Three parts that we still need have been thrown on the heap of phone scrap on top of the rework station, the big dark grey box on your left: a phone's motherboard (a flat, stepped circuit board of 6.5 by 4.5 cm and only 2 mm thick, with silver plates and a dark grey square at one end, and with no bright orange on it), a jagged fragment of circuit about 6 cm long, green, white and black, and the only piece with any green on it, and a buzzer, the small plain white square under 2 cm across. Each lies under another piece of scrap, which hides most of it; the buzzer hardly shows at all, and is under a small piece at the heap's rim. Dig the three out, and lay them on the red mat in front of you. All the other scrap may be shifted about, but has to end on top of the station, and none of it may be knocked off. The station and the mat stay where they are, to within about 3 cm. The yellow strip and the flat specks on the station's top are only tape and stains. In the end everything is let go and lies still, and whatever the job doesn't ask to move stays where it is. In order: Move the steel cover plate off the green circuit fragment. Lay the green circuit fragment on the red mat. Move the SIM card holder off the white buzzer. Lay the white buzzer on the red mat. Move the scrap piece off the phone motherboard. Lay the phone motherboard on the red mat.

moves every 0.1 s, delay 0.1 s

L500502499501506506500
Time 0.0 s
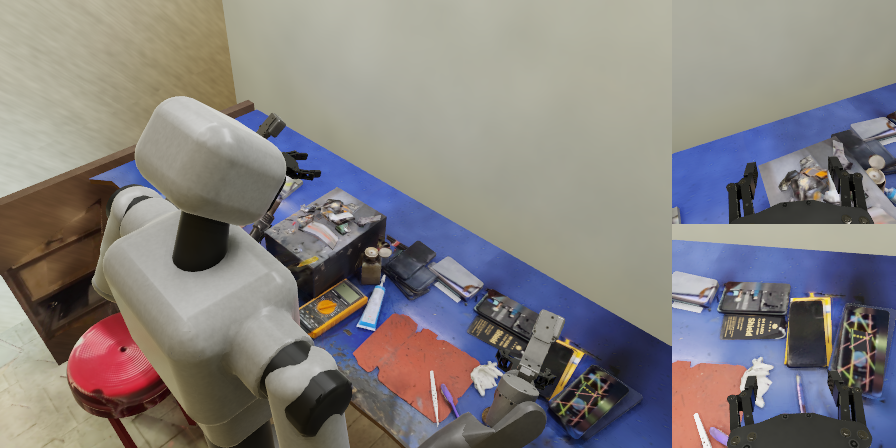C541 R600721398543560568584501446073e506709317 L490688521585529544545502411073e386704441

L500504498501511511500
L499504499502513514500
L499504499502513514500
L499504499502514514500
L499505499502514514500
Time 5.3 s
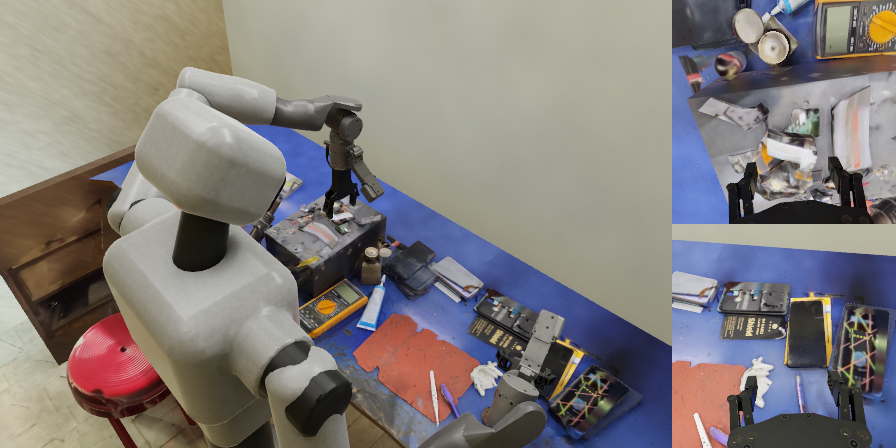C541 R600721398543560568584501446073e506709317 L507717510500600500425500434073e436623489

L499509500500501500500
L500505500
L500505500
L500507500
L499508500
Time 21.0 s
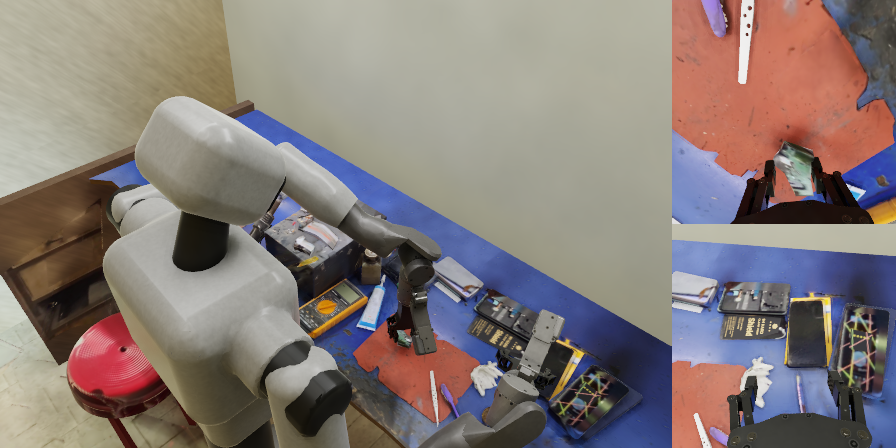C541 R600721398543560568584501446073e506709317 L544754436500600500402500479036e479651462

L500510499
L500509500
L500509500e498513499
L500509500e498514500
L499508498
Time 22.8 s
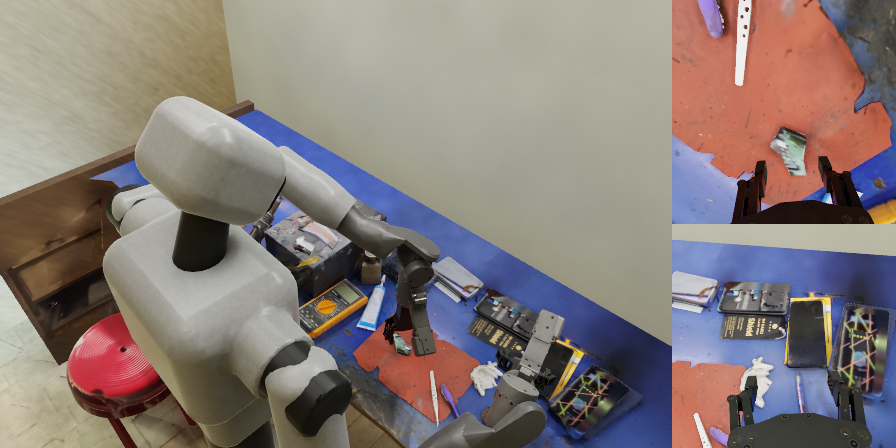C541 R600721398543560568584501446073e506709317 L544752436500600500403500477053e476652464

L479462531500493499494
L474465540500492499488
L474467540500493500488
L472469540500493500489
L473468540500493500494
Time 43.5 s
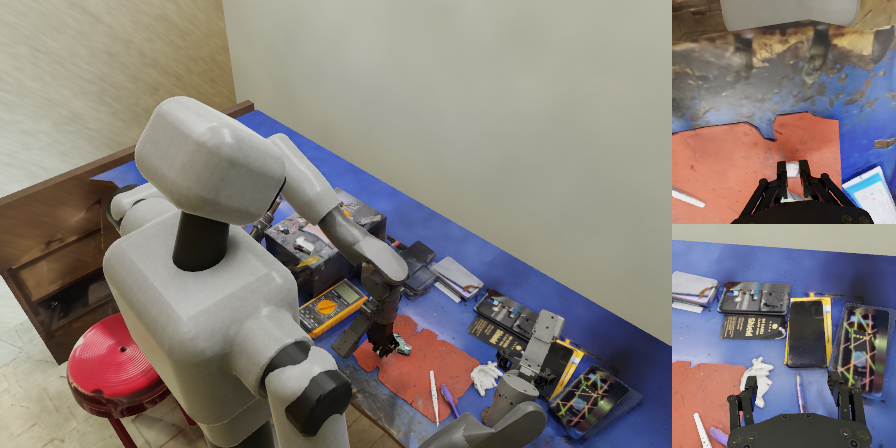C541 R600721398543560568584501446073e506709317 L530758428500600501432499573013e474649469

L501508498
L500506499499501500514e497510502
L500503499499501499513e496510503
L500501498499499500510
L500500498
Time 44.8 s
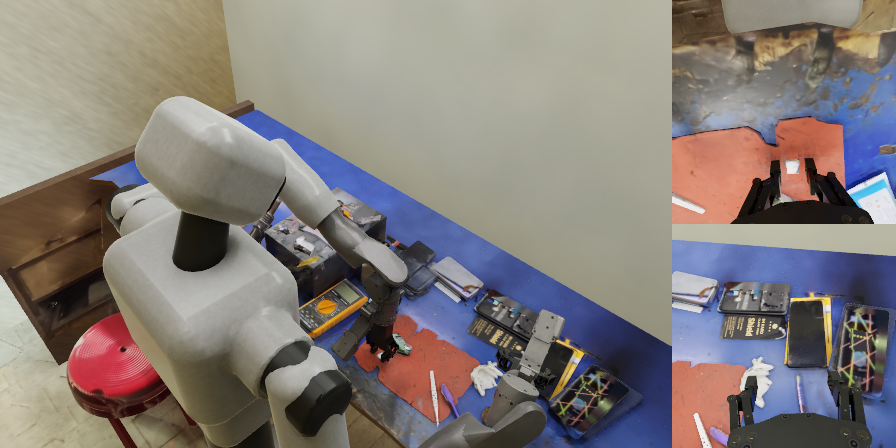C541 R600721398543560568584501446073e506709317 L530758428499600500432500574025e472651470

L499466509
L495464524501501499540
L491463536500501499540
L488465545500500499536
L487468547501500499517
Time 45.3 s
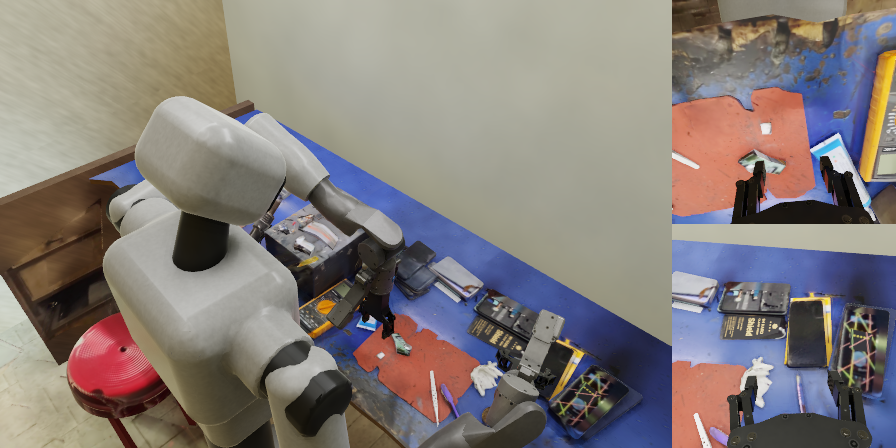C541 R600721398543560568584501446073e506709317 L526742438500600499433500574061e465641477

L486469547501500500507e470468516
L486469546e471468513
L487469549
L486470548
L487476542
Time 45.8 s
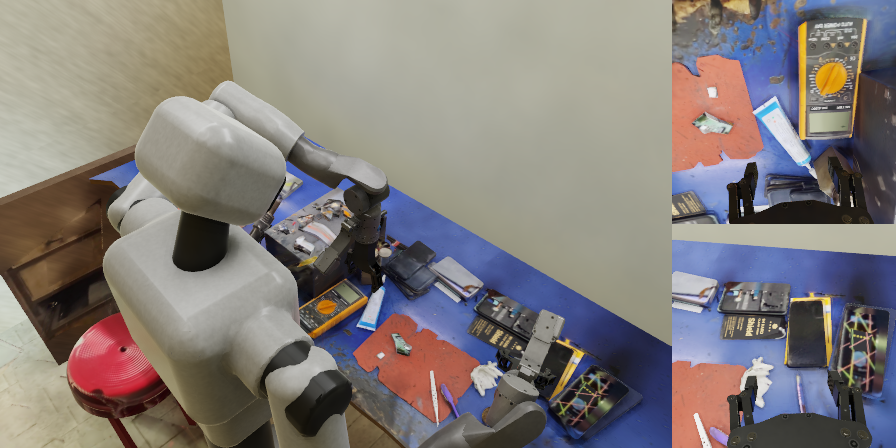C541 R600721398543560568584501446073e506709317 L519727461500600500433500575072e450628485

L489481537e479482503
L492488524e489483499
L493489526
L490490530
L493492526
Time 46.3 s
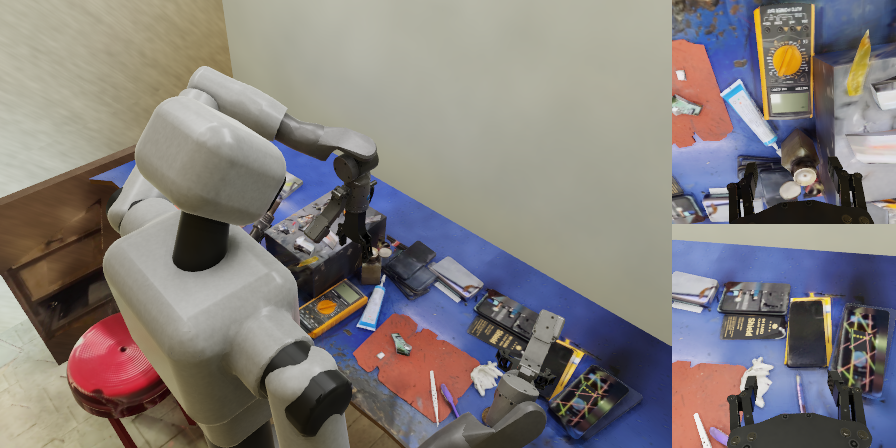C541 R600721398543560568584501446073e506709317 L514719476500600500433500575072e441622487

L493494526
L490495531500501500500e489494501
L492497526e491494500
L492498526
L490499531
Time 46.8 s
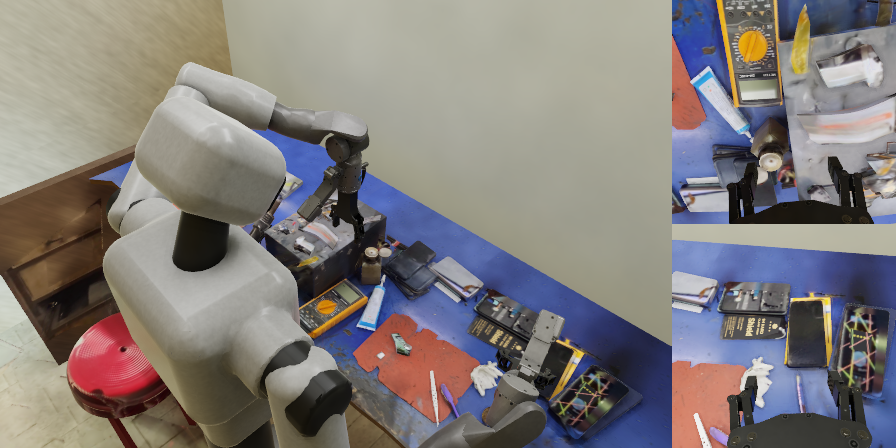C541 R600721398543560568584501446073e506709317 L510717488500600500434500575072e435621488

L491500526
L491501525
L490501530
L491501525
L492501522
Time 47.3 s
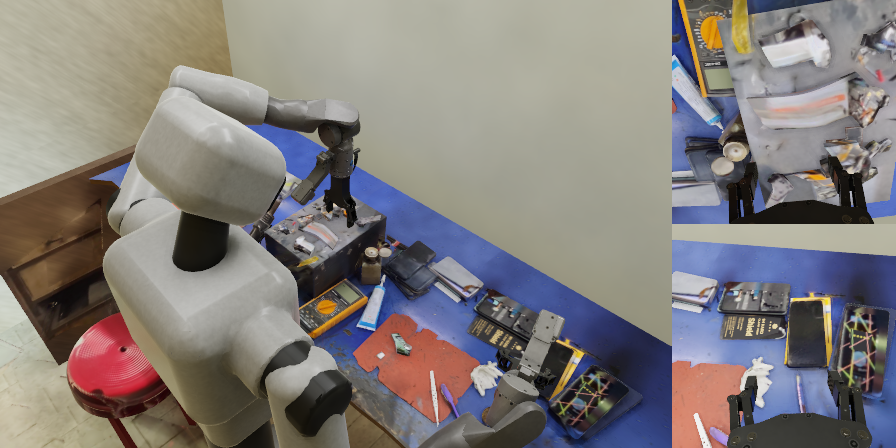C541 R600721398543560568584501446073e506709317 L506716502500600500434500575072e431623489

L492500523
L492500524
L496500514
L496500511
L497500511
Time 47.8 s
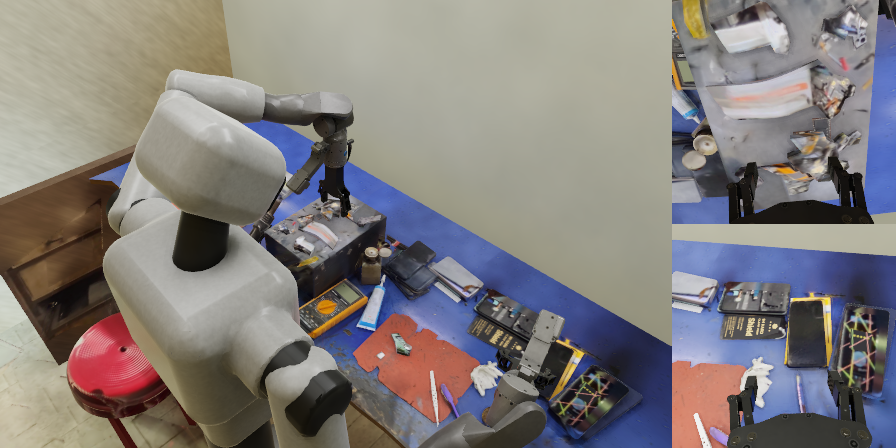C541 R600721398543560568584501446073e506709317 L502716512500600500434500575072e429625490

L496500512
L497500509
L497500508
L498501507
L498501507
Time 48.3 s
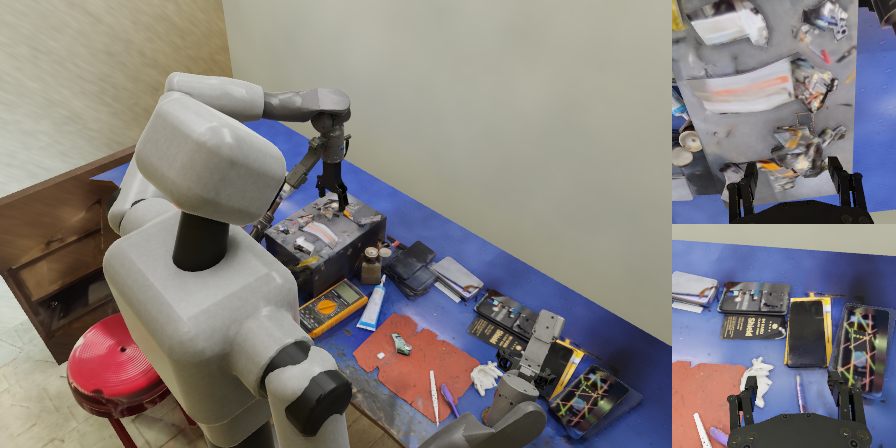C541 R600721398543560568584501446073e506709317 L501716517500600500434500575072e429626491

L498500506
L498500505
L499500502
hold
hold
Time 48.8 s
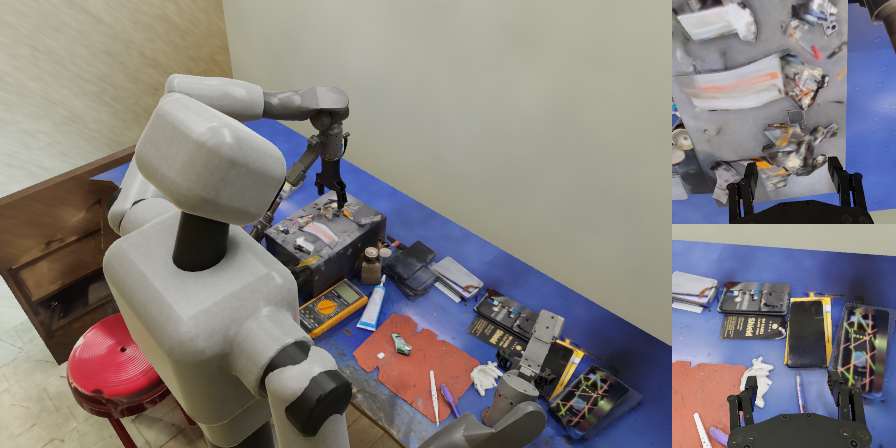C541 R600721398543560568584501446073e506709317 L500716519500600500433500575072e429627491

hold
L500506500
L500510499
L499512499500498500500
L500509499
L500506499
L500506500
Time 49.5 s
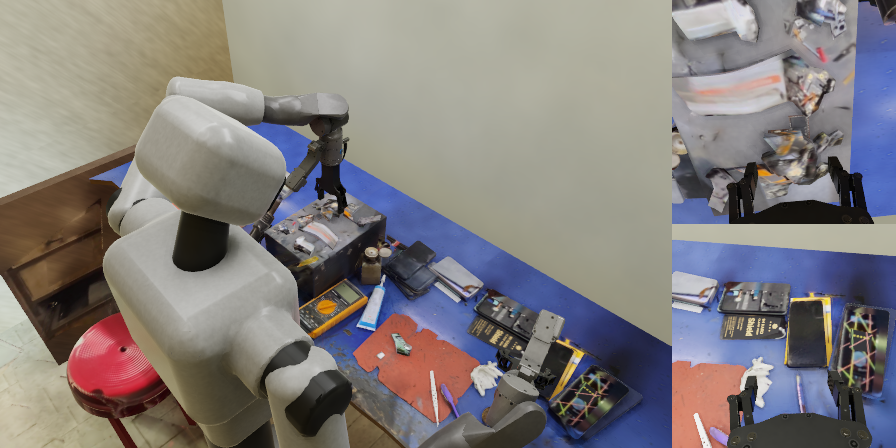C541 R600721398543560568584501446073e506709317 L500720519500600500432500574072e429629491

L500506500
L500507500
L500508500
L500505500
Le503496499
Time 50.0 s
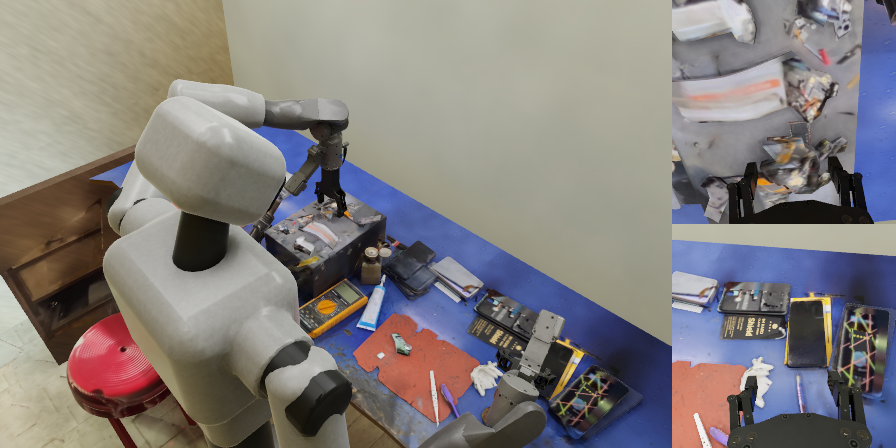C541 R600721398543560568584501446073e506709317 L500724519500600500433500574072e430630491

Le503495499
hold
hold
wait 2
L500500500500499500494
L500500500500499500494
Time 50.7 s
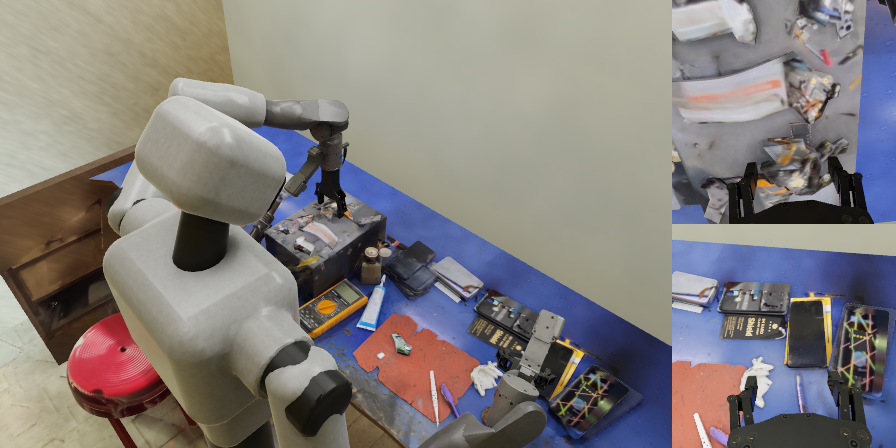C541 R600721398543560568584501446073e506709317 L500724519500600500432500574071e430630491

L500500500500500500488
L500500500500500500488
L500500500500500500488
L500500499500500500488
L500500500500500500488
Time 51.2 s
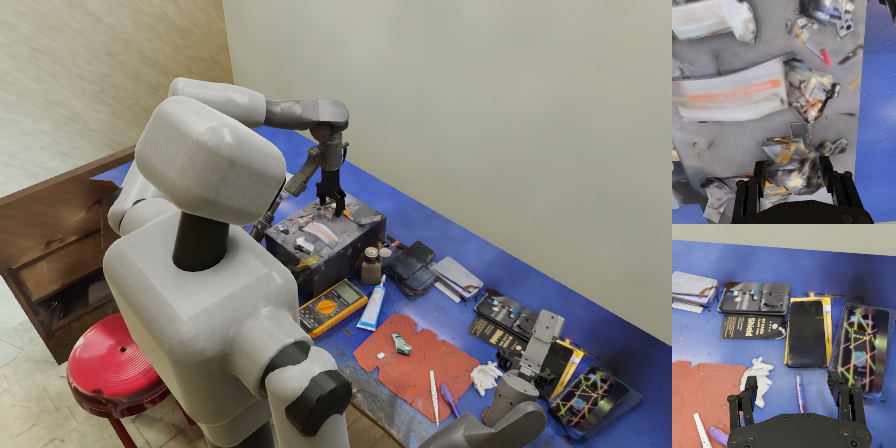C541 R600721398543560568584501446073e506709317 L500724519500600500432500573055e430629491

L500500500500500500488
L500500500500500500494
L500500500500500500494
L500494500500500500494
L500489500500500500504
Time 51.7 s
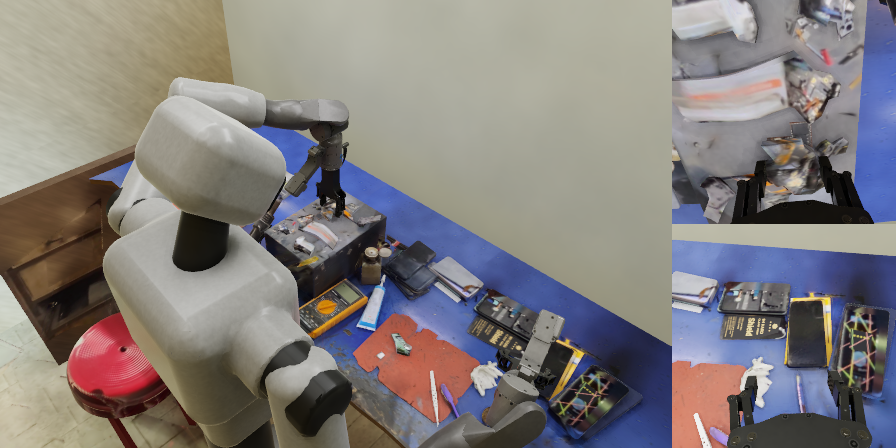C541 R600721398543560568584501446073e506709317 L500723519500600500432500573054e430629491

L500482501
L500478501
L500485501
L500495501
hold
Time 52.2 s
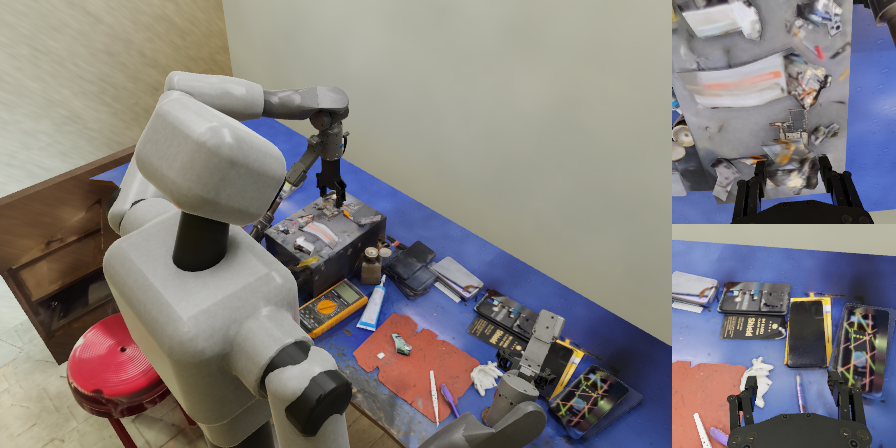C541 R600721398543560568584501446073e506709317 L500716519500600500432500573054e429625490

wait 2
L504500492500492500500
L508500483500484500500
L510499480500482501500
L510499481500481501500e504498499
L510500481501481501500e503501500
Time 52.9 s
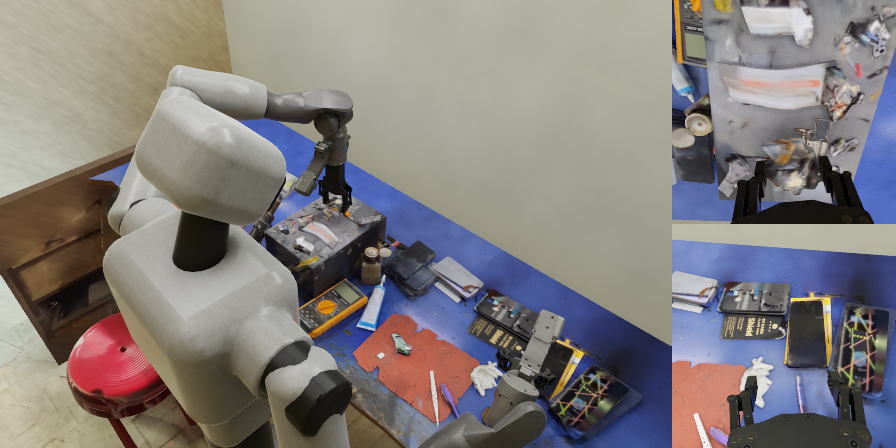C541 R600721398543560568584501446073e506709317 L504716513500600500417500556054e432622489

L512501477500482500500
L511504479500483500500
L509506483500484500500
L506506488500489500500
L503508493500495500500
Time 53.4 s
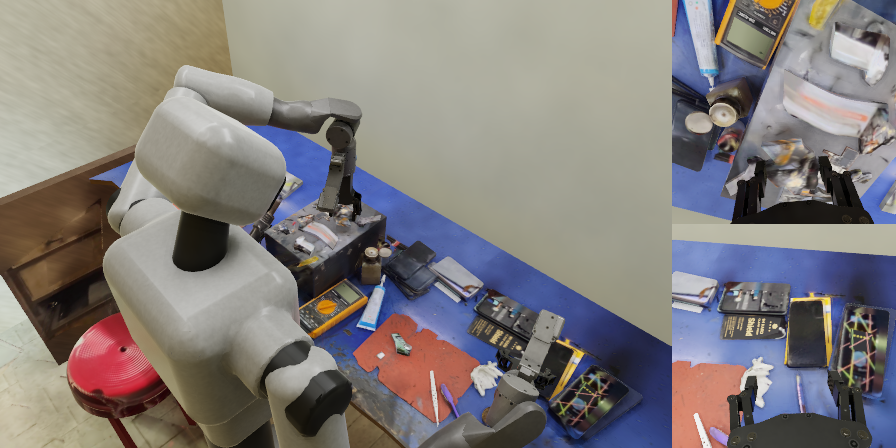C541 R600721398543560568584501446073e506709317 L508718504500600500404500527054e434622489

L502509496
L501509497
L501508498
L501508498500499500500
L501508499
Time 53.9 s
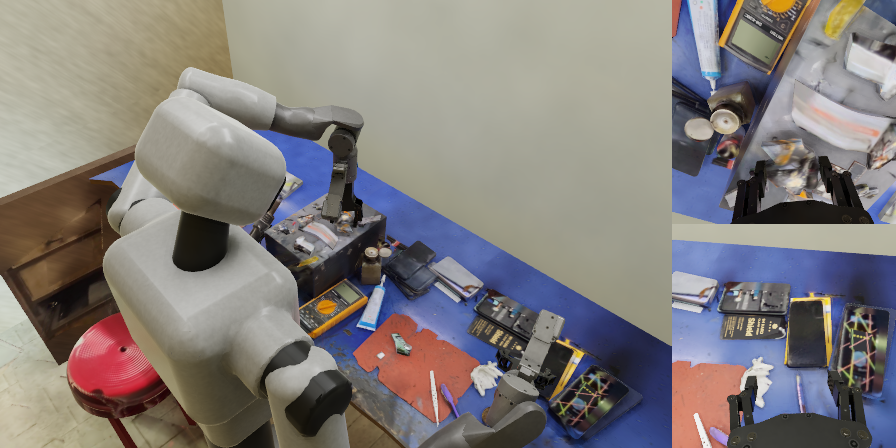C541 R600721398543560568584501446073e506709317 L509721502500600500403500525054e436624489

L500508499
L500505499500499500514
L500503499500499500513
L501501499499500500510
hold
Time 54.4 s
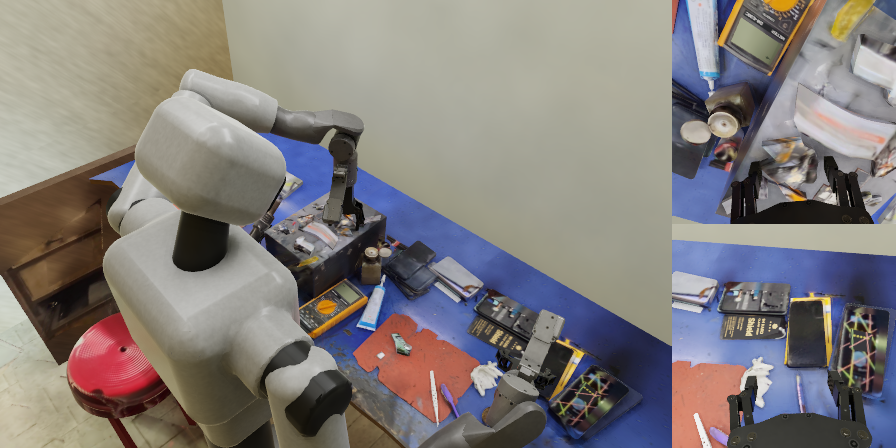C541 R600721398543560568584501446073e506709317 L509724502500600500403500523065e436625489

hold
hold
hold
L500492500
L500482500
L496479505501506499500
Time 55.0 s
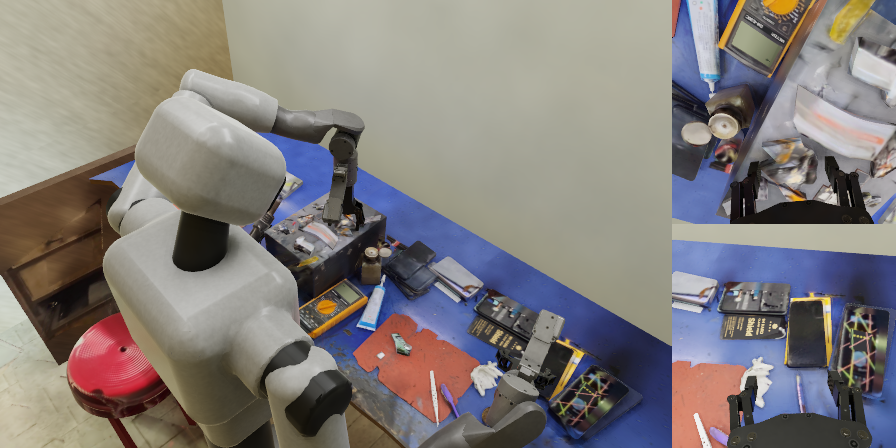C541 R600721398543560568584501446073e506709317 L509722502499600499403499523066e436624489

L490482510501511499500
L484490514500516500494
L482495517500519500494
L489499511500511500490
L490499510500509499493
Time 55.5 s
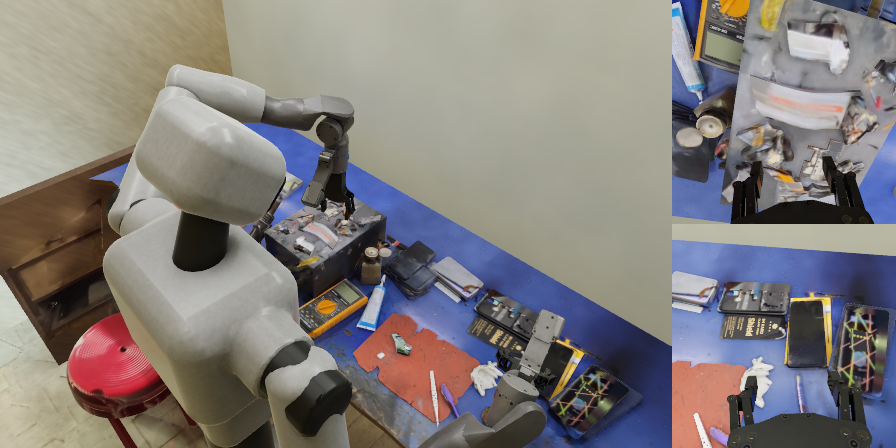C541 R600721398543560568584501446073e506709317 L503717507500600500411500546060e429622490

L489499510500512499500
L487499511500511500500
L493499506500506500500
L495499505499505500500
L495499505500506500500
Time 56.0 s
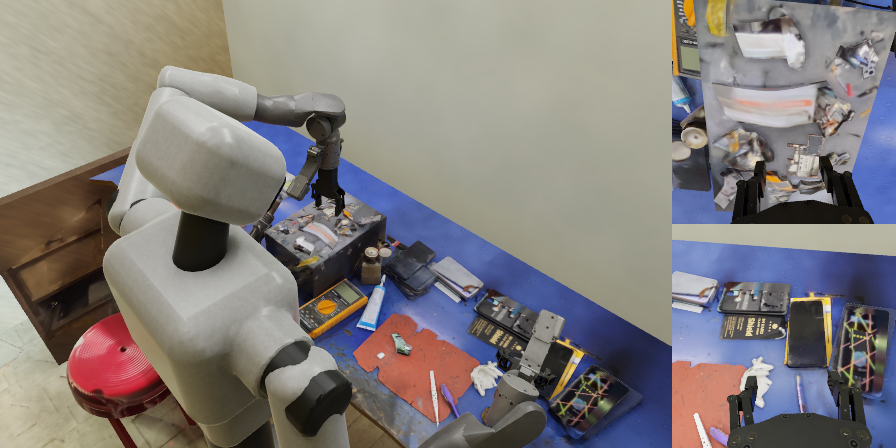C541 R600721398543560568584501446073e506709317 L498717511500600500420500560055e425623490

L495499506500506499500
L495499504499506499500
L494500505499506500500
L494500505500505500500
L496500504500504500500
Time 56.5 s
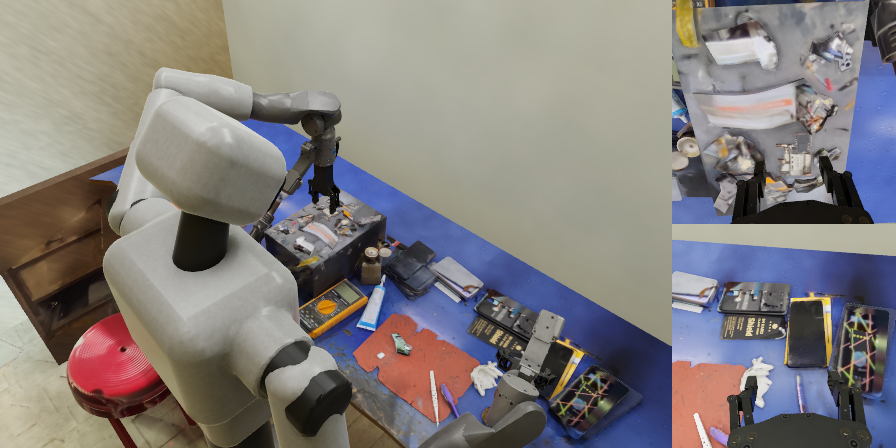C541 R600721398543560568584501446073e506709317 L496716513500600500427500568055e423624491

L498500501
hold
hold
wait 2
L500507500
L500514500
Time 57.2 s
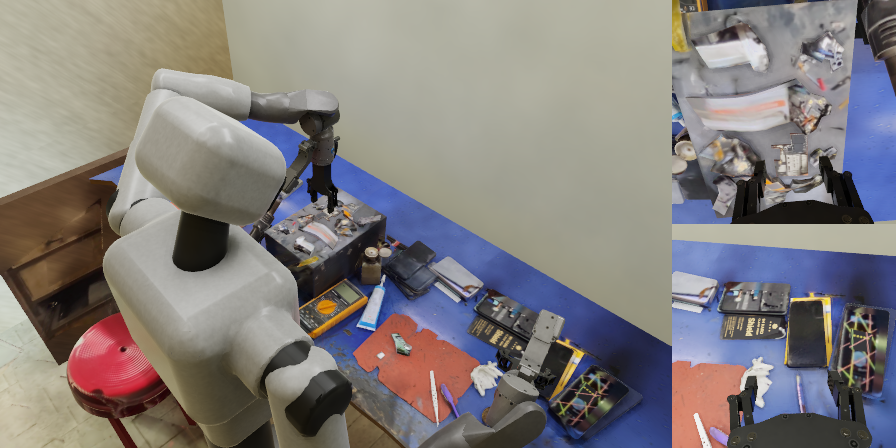C541 R600721398543560568584501446073e506709317 L495717514500600500429500570055e422625491

L500516499
L500512499500498500500
L500506500
L500506500
L500507500
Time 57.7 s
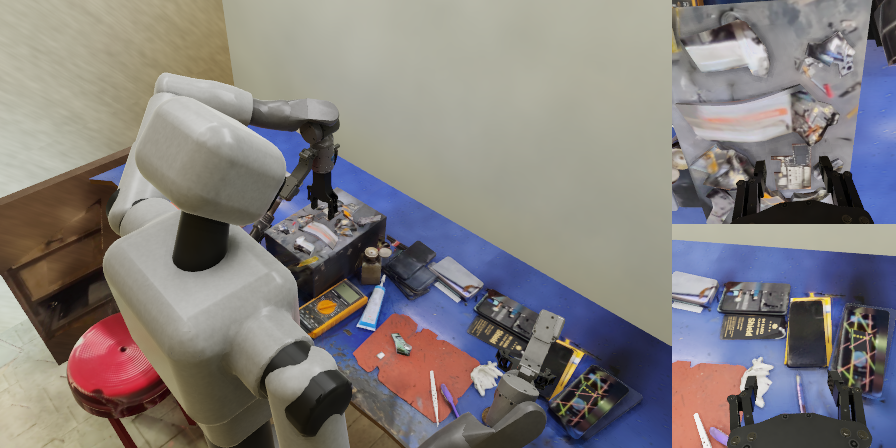C541 R600721398543560568584501446073e506709317 L495722514500600500428500569055e423627492

L500508500
L500507500
L500507500
L501505500
L501502500
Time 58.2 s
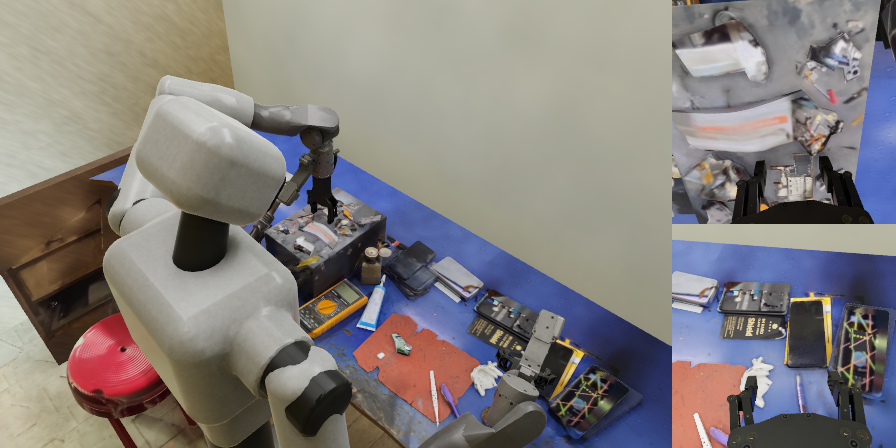C541 R600721398543560568584501446073e506709317 L495726514500600500428500569055e423629492

hold
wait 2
L500501500500500500494
L500501500500500500494
L499501500500500500488
L499501500500500500488
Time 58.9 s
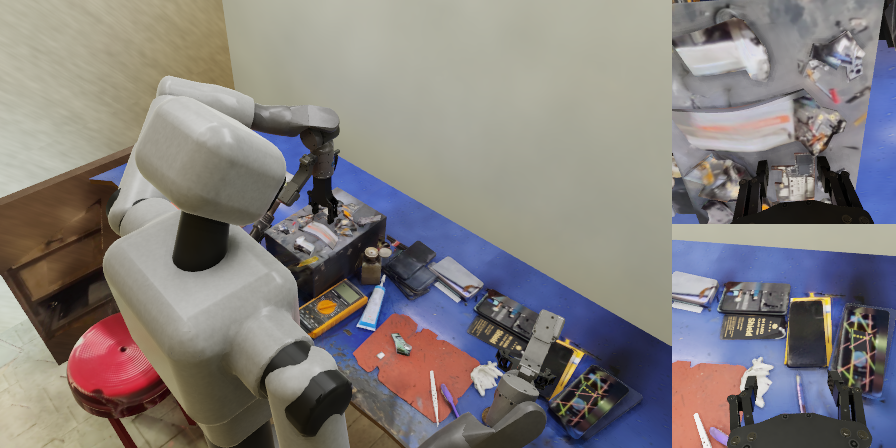C541 R600721398543560568584501446073e506709317 L495726513500600500428500569049e424629492

L499501500500500500488
L499501500500500500488
L499501500500500500494
L499501500500500500494
L499493500500500500494
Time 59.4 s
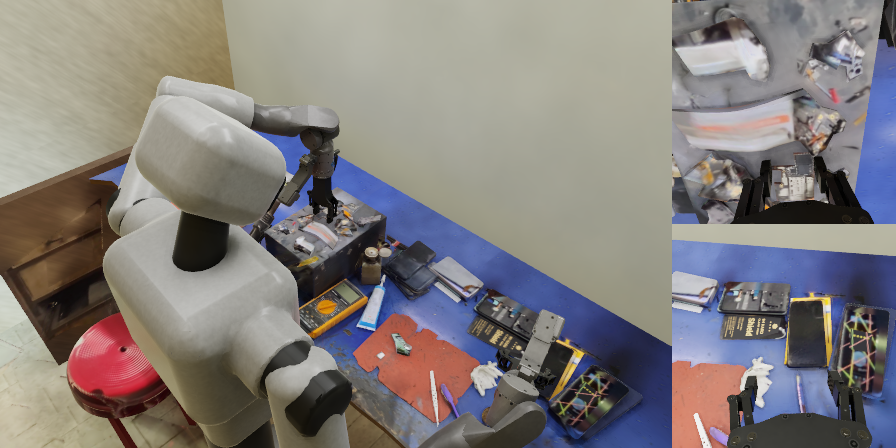C541 R600721398543560568584501446073e506709317 L495726514500600500428500569044e423629492

L499486500500500500504
L500475501
L500470502
L501480502
L501492502
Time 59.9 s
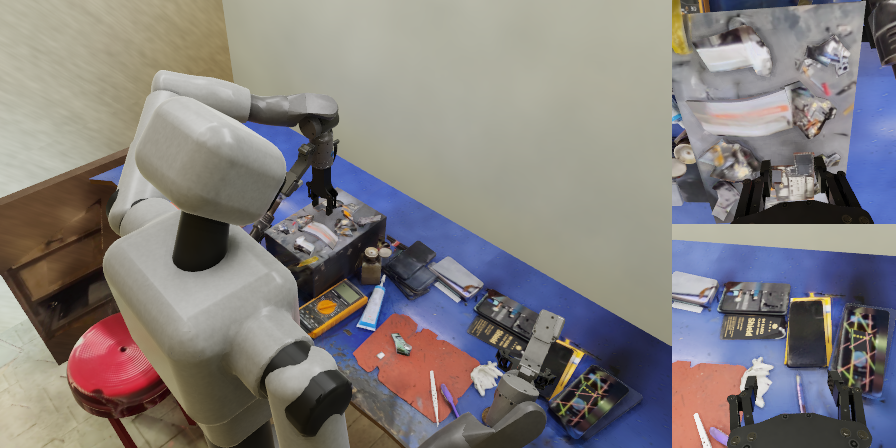C541 R600721398543560568584501446073e506709317 L495718513500600500428500569044e422625491

hold
L500498501
L500498501
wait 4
L506500487
L512500473500499500500
